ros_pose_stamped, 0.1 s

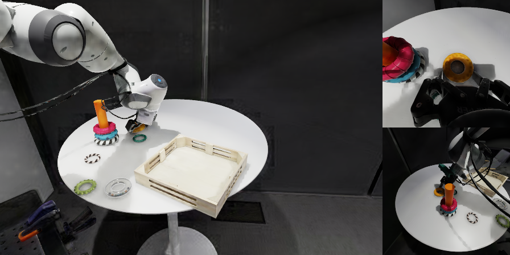R 654 384 7, -2 58 -82, 100 3 0, 88. Camera 184 -484 528, 61 64 -48, 72 -69 -1
pose: {position: {x: 0.6537, y: 0.3837, z: 0.0067}, orientation: {x: -0.663, y: -0.684, z: -0.210, w: 0.219}}
gripper: {position: 0.0878}

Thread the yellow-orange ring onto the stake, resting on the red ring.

pose: {position: {x: 0.6543, y: 0.3899, z: 0.0029}, orientation: {x: -0.666, y: -0.683, z: -0.207, w: 0.216}}
